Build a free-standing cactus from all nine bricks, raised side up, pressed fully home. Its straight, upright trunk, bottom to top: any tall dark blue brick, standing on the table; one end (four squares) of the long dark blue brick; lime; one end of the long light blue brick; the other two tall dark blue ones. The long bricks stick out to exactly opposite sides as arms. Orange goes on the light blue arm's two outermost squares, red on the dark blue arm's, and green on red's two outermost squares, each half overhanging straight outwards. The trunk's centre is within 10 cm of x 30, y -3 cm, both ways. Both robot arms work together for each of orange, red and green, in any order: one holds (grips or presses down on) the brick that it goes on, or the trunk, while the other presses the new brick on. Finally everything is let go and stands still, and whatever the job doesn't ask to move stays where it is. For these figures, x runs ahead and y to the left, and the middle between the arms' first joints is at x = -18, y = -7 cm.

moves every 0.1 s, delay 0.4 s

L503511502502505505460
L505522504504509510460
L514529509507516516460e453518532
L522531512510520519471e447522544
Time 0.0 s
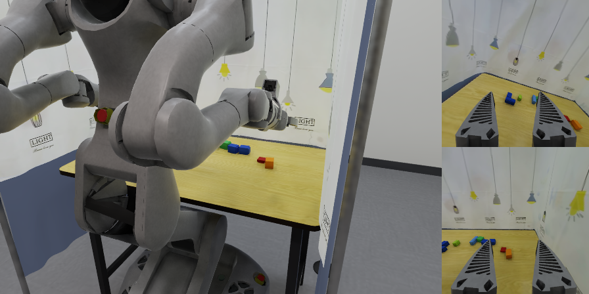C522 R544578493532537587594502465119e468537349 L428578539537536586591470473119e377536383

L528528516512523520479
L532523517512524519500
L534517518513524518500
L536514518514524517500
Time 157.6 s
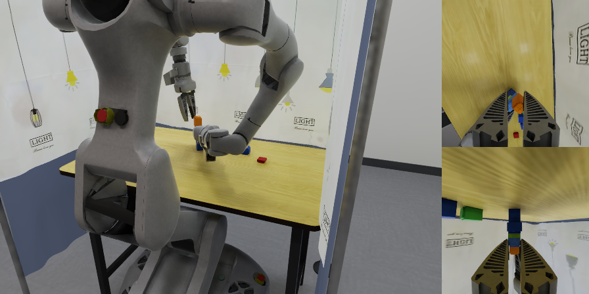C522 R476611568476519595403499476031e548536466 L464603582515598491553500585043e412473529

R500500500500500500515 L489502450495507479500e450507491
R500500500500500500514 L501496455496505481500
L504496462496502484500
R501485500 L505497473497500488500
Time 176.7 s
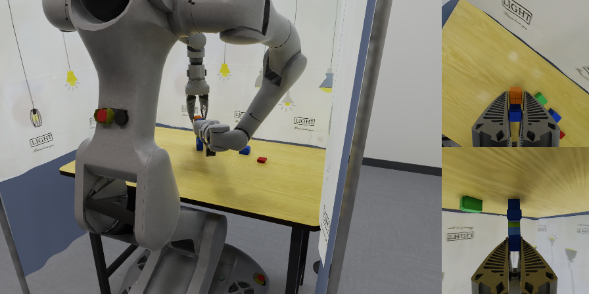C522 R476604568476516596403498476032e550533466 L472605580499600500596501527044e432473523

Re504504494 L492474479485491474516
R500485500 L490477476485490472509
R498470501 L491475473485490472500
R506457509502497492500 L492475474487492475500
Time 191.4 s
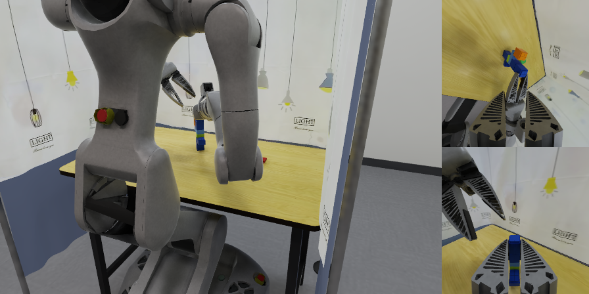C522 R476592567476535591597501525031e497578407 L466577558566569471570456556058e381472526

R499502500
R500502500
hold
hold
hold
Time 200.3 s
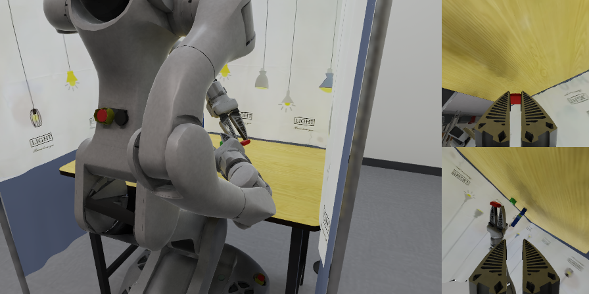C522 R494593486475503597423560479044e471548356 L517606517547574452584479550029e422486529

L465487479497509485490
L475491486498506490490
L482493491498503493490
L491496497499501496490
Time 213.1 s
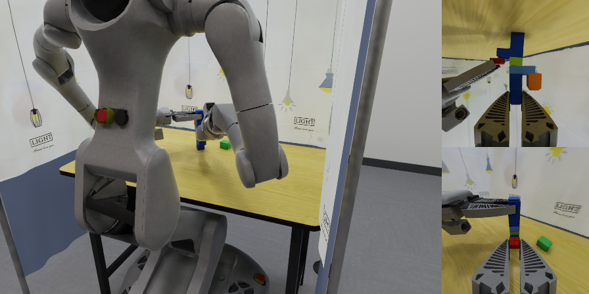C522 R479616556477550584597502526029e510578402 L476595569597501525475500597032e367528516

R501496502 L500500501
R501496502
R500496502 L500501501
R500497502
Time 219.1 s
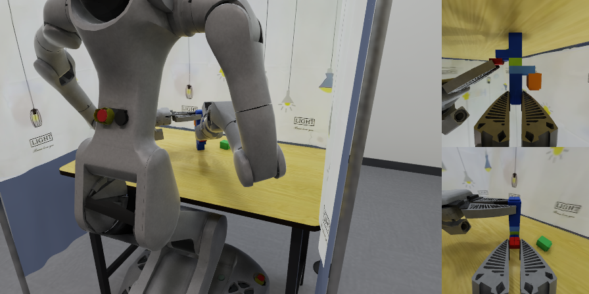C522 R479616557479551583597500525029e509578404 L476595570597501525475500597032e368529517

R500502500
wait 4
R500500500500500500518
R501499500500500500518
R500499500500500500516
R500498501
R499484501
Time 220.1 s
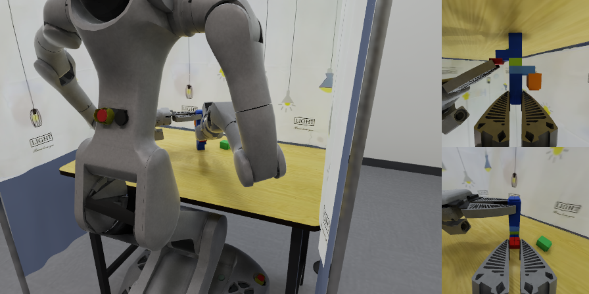C522 R479616557479551583597500525029e509578404 L476595570597501525475500597032e368529517

R499471501
R513462510501502495500
R527462518502503489500
R537464526503503484500
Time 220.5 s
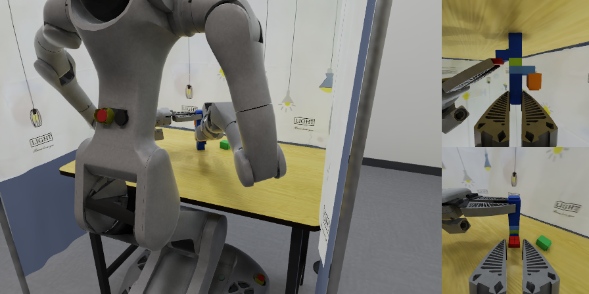C522 R479617556479552583597500525044e510578404 L476595570597501525475500597032e368529517

R540467529502502482500
R541467534502501480500
R539467538502501480500
R533468544500498479500
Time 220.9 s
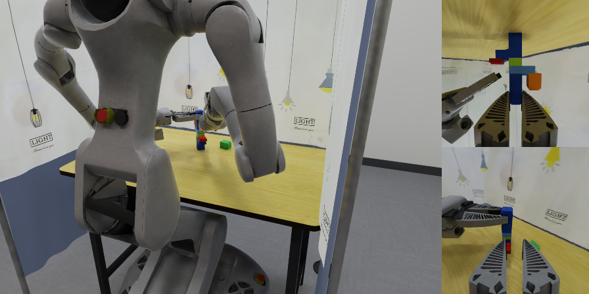C522 R487607559487554583597490522044e511578411 L476595570597501525475500597032e368529517

R527469549498494479500
R518480550493489481500
R512493548488485483500
R509508532483484489500
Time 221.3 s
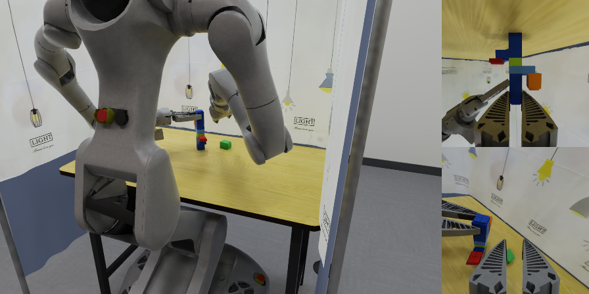C522 R501598571503556583591464521044e519574429 L476595570597501525475500597032e368529517

R512513519481485494500
R512518501479487500500
R513517490478488503500
R511513479477490508500
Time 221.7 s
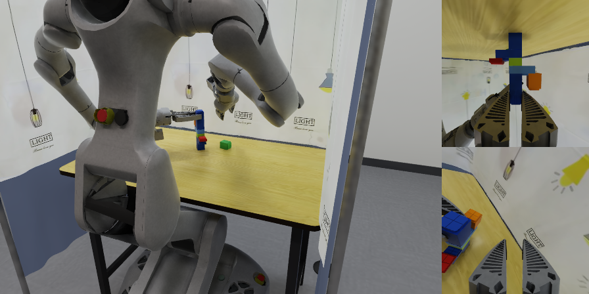C522 R505601585503568573574450544044e533559453 L476595570597501525475500597032e368529517

R507507473478492511500
R501505476482494512500
R493507479485495512500
R489508491493497508500
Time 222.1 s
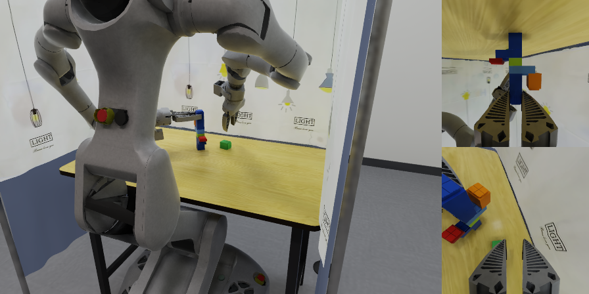C522 R508614580490589545563471572044e543540467 L476595570597501525475500597032e368529517

R490506503499499503500
R490503503
R491500500
R493499499
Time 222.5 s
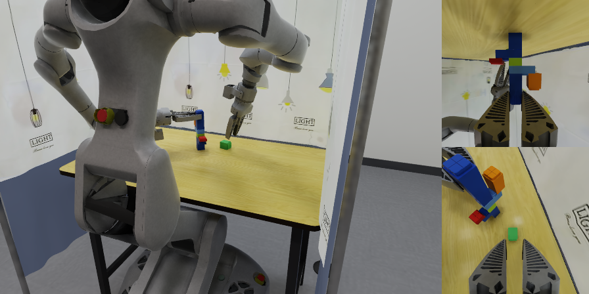C522 R510620569474594520560499580044e544532472 L476595570597501525475500597032e368529517

R493499500
R494499500
R494498500
R495499500
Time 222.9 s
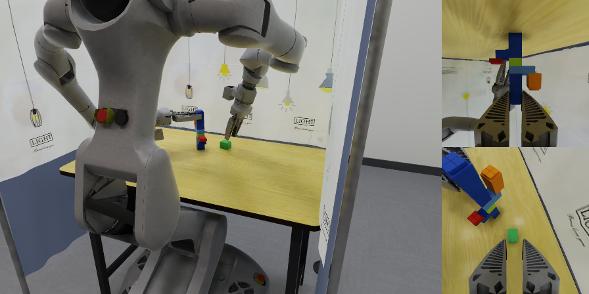C522 R508621570473594520560500580044e542532473 L476595570597501525475500597032e368529517

R496499500
R497499500
hold
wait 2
R498507502
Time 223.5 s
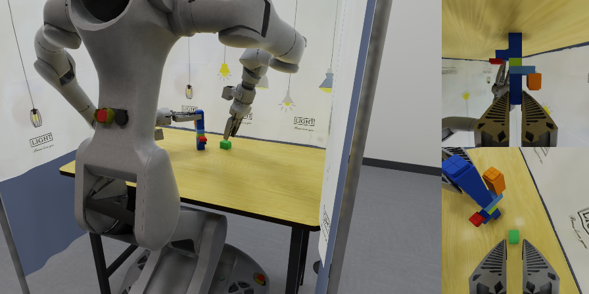C522 R507621570472594520559501581044e542532473 L476595570597501525475500597032e368529517

R496514503
R495518503
R495519503
R498517502
R499515502
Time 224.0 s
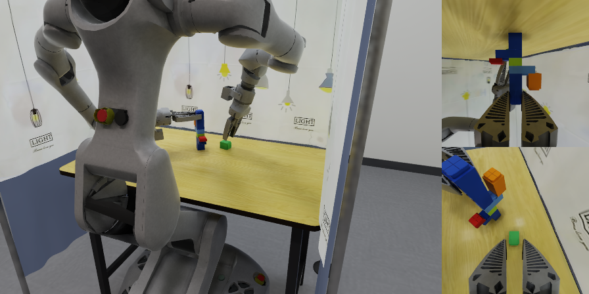C522 R506622571472594520559501581044e541533473 L476595570597501525475500597032e368529517

R501509501500499499460
R502504500500499500460
R504502499499500500470
R504502499499500499470
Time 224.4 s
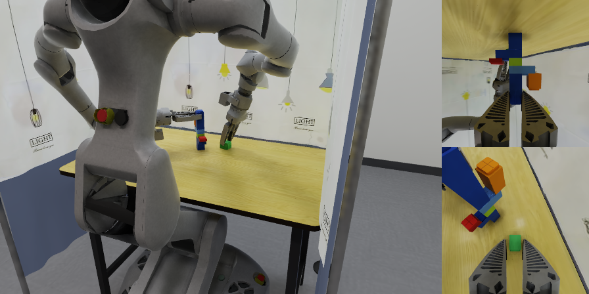C522 R504628572471594520559501581044e537535474 L476595570597501525475500597032e368529517

R504502499500501499470
R505502499
R505502499
R504502499
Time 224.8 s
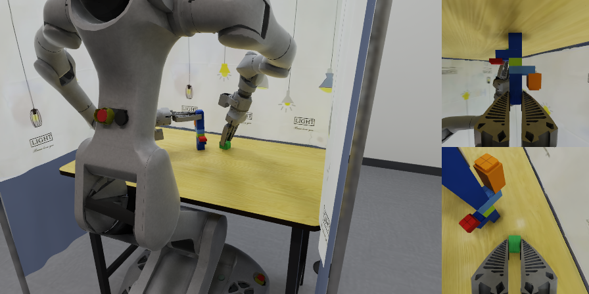C522 R503629572470593519558502581032e536536474 L476595570597501525475500597032e368529517

R503502499
R503502499
R503502499
R503502499
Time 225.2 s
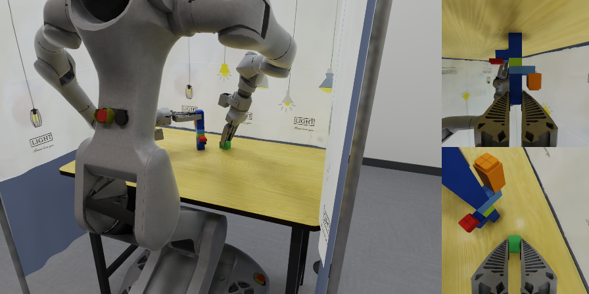C522 R503629572471594520558501581032e536536474 L476595570597501525475500597032e368529517

R503502499
R503502499
R503502499
R503502499
R503502499
R503502499
R503488499
R503474499
R506467494500495493490
R509468489500490487490
R516480483501485481490
R520488482503482477490
R520491484504481475490
R519489489505482476490
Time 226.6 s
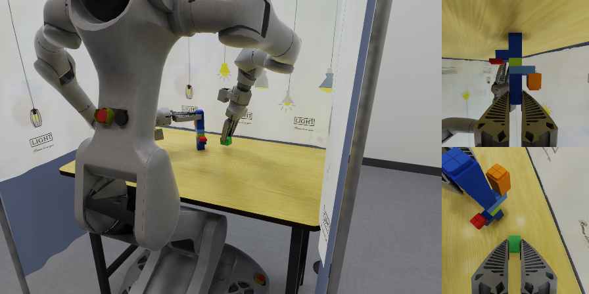C522 R504622568476596517555499583032e540532474 L476595570597501525475500597032e368529517

R516486494507481477490
R512484497508480477490
R506482500510479478490
R501480503510479480490
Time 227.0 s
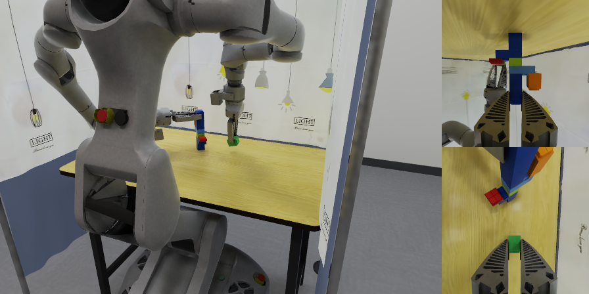C522 R512620559503599516530483594032e545525474 L476595570597501525475500597032e368529517

R494478505511478481490
R490477507512477482490
R482477505512475484490
R478477505512475485490
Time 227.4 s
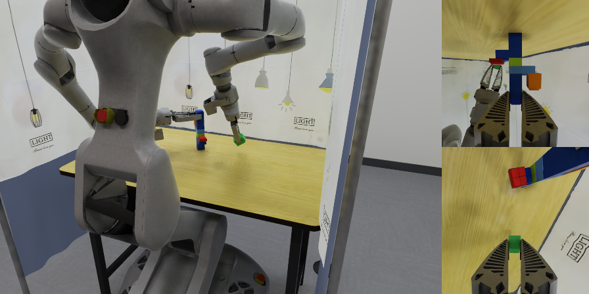C522 R517617556528591531495470595032e547518475 L476595570597501525475500597032e368529517

R477479504510478487490
R477482504509481490490
R476483503509480490490
R478490495508480489490
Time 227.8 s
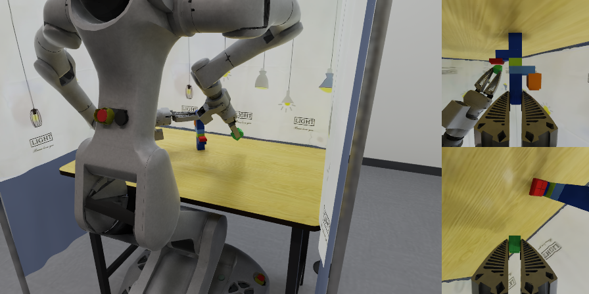C522 R514611556535577554457462582032e546511478 L476595570597501525475500597032e368529517

R474493492507477488490
R470492493508475488490
R469488496509474487490
R471490496509474486490
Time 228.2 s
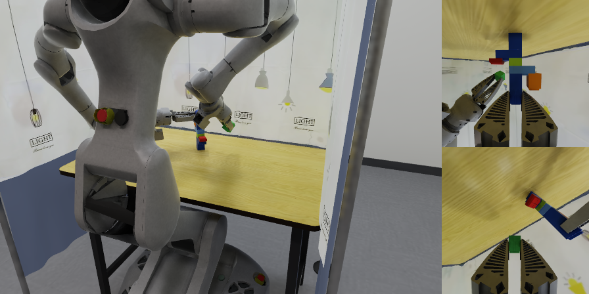C522 R505604558527563573430461559032e545507479 L476595570597501525475500597032e368529517

R472491498510474486490
R474493499510474486490e496494503
R476498499509475485490e502499499
R481504499509476483490
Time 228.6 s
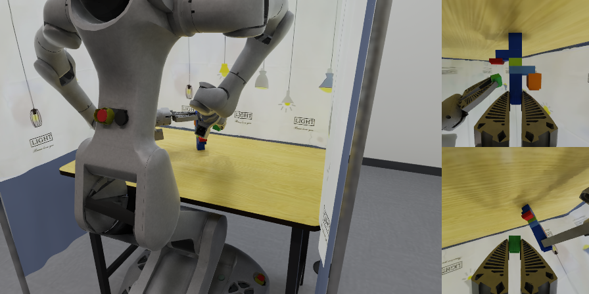C522 R494602555509551586408471527032e543506481 L476595570597501525475500597032e368529517

R487515501507483487490
R489523501505489492490e511525491
R493522499502494497490e519528485
R503519500
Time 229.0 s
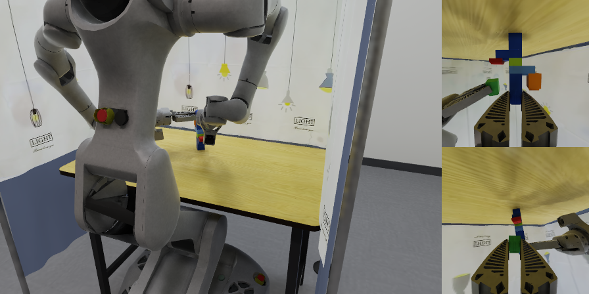C522 R484601553485539591401490488031e542504481 L476595570597501525475500597032e368529517

R501509500
R497502500e505506496
R497499501e505503496
hold
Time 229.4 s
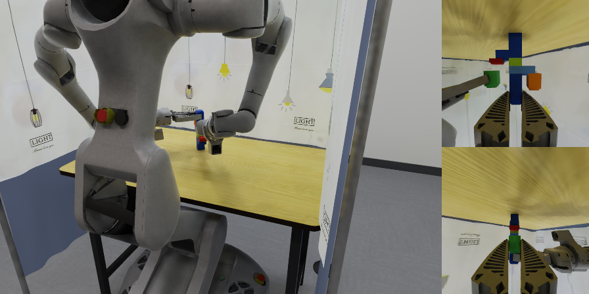C522 R481608553477536590403501475031e545510479 L476595570597501525475500597032e368529517

R497499500
R497498500
R498498500
hold
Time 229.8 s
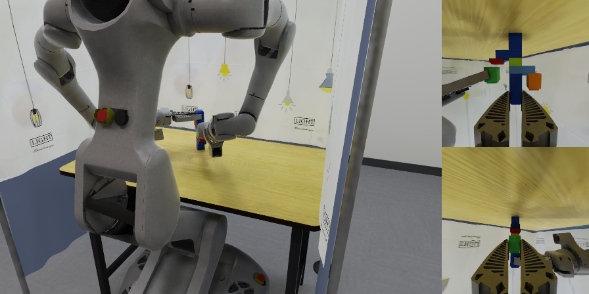C522 R481610553477537590403501475031e546513478 L476595570597501525475500597032e368529517

hold
hold
R500502500501499500490
R500504499502497500490
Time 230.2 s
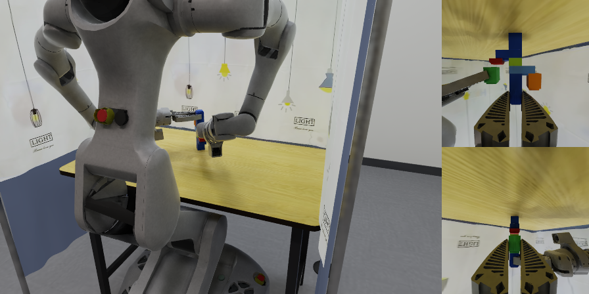C522 R481610553476536590403501474031e547513477 L476595570597501525475500597032e368529517

R502506499e515511487
R503506499e518511484
R506505499
R504505499
R500503500e512509487
R500502500e515510484
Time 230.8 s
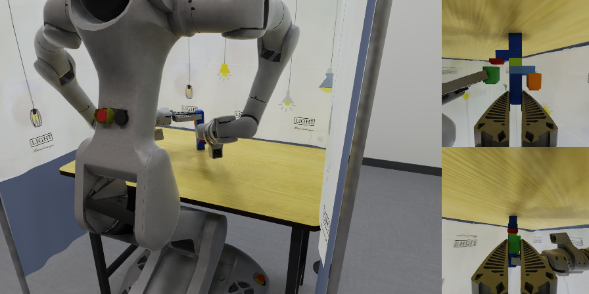C522 R479610553473534590404501471031e549515475 L476595570597501525475500597032e368529517

R506505498
R502504497
R499501498
hold
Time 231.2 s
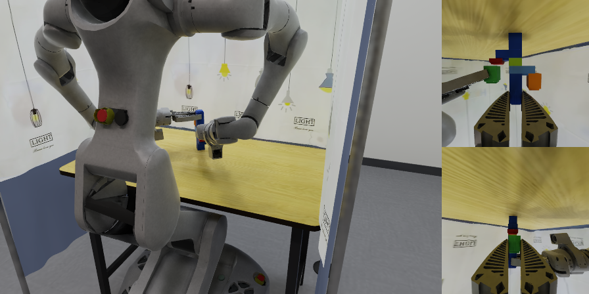C522 R480611554473534590404501471031e553518471 L476595570597501525475500597032e368529517

hold
hold
hold
hold
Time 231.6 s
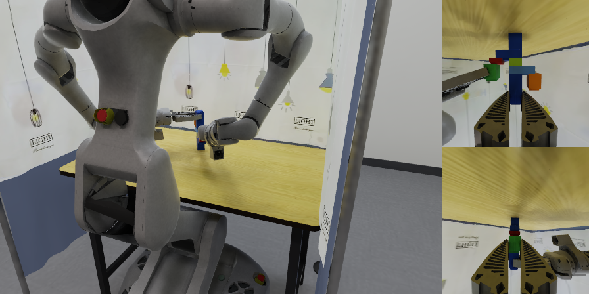C522 R481612553474535590404501472031e555520469 L476595570597501525475500597032e368529517

R500501500
hold
R500502500e510508487
Re512510484
R505505498
R502503498
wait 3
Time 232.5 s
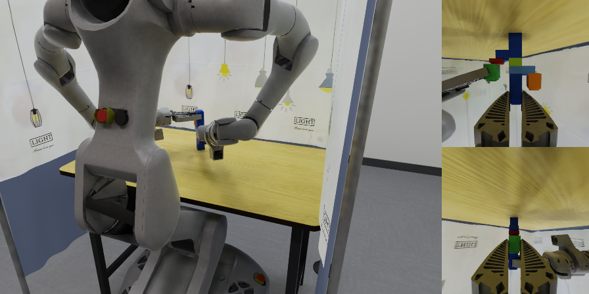C522 R480612553474534590404501472031e557522466 L476595570597501525475500597032e368529517

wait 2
R500500501
R500501501
R500502501
R500502501e505506492
Re505505492
R501501499
R500500499
hold
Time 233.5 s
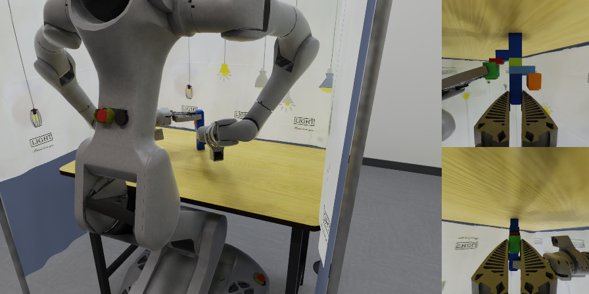C522 R480613553474535590404501472031e558523465 L476595570597501525475500597032e368529517

hold
R500501499
hold
hold
hold
Re503503495
Re503503495
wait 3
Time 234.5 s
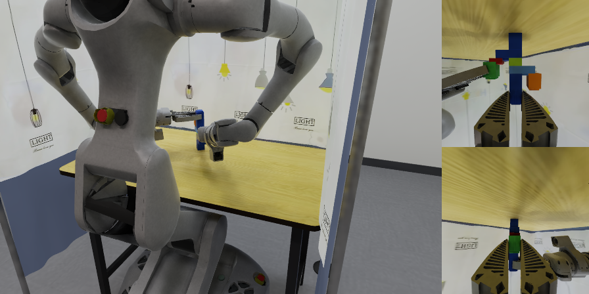C522 R480613553474534590404501472031e559524463 L476595570597501525475500597032e368529517

R500500500500500500515
R500499500500500500515
R500499500500500500514
R500498501
R500490501493500498500
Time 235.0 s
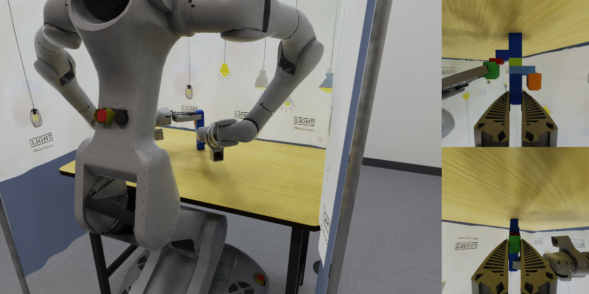C522 R480613553474534590404501472031e560524462 L476595570597501525475500597032e368529517

R500483501485500496500
R501472504483499495500
R501468506484499494500 L500499500
R500470500488500491500 L500499500500500500515
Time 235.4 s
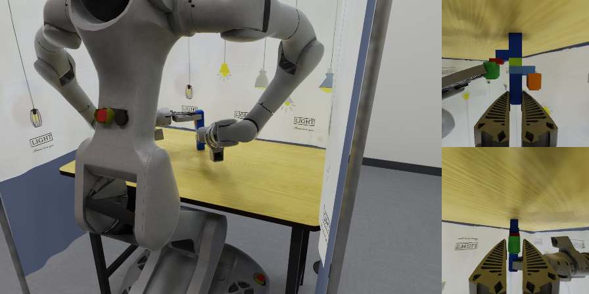C522 R480614552474537589404501472044e560522462 L476595570597501525475500597032e368529517

R499473493491501488500e490460511 L500499501500500500515
R497477488492501487516e486468512 L500499501500500500514
R497479486492501487516 L500496501501500499505
R498482489494501489509 L492496499
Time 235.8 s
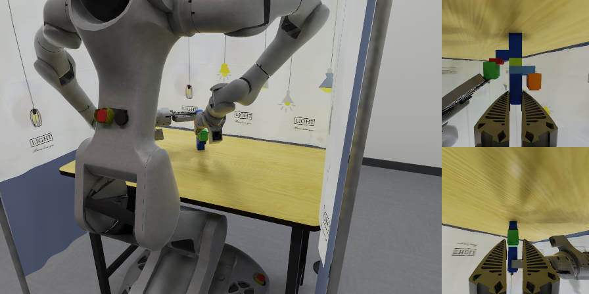C522 R480608551477558578404499472044e562503466 L476595570597501525475500597032e368529517

R498485491495501491500 L483497496
R500490494497501493500 L473499494
R500492497498500495500 L468499492e481499487
R501496499 L467496492500500500509e478496486
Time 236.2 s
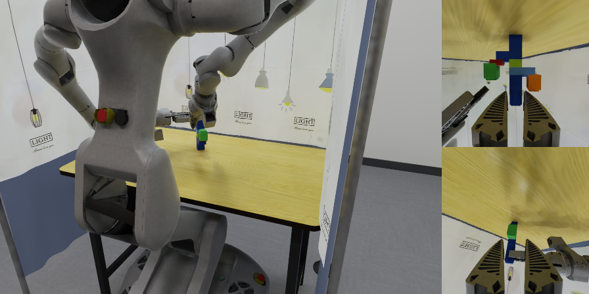C522 R479599546490572569404512474059e556488472 L475596570597501525475500597045e367529516

R502497501 L466497490499500501509
R503498502 L474495493499500500510
R503498502 L482491498500499500507
R503498502e496493501 L492494499
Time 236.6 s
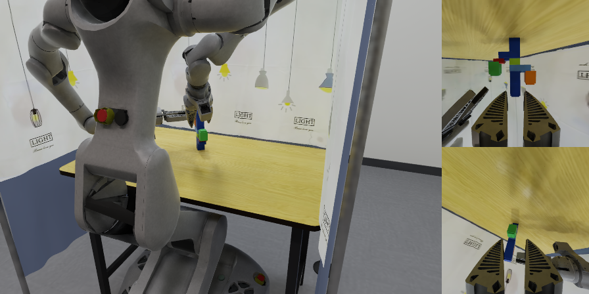C522 R478596543496575566405519473060e551483475 L466594567597500524476499597047e363528513

R502498502e496493501 L497497501
R502499502 L500498501
R502500501
R502500500
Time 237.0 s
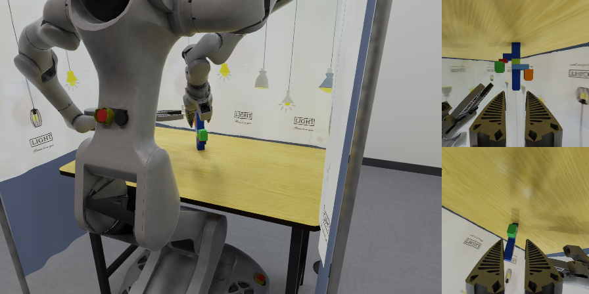C522 R477595543496576565406519473060e551483475 L457592565597501524476500597057e357526510

hold
hold
hold
hold
hold
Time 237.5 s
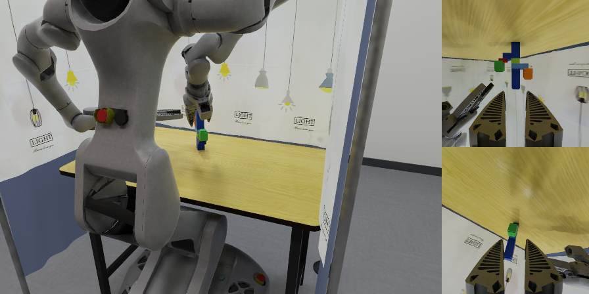C522 R478595544497575566405519474060e550481475 L456592565597501525475500597058e356525510

hold
hold
hold
hold
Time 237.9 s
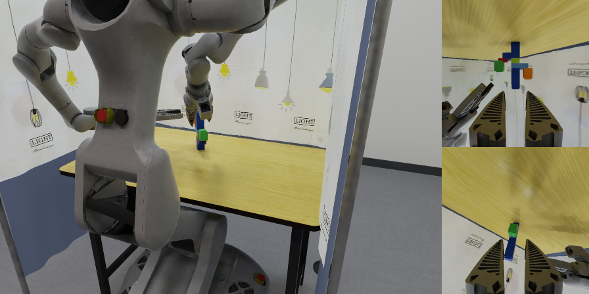C522 R478595544497575566405519474060e550481475 L456592565597501525475500597058e356525510

hold
hold
hold
hold
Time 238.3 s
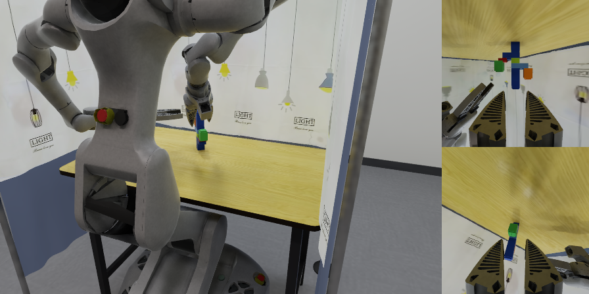C522 R478595544497575566405519474060e550481475 L456592565597501525475500597058e356525510

hold
hold
hold
hold
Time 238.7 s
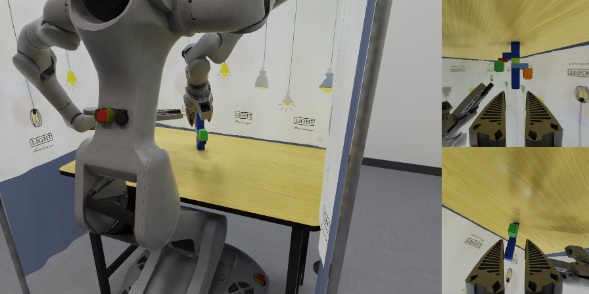C522 R478595544497575566405519474060e550481475 L456592565597501525475500597058e356525510

done
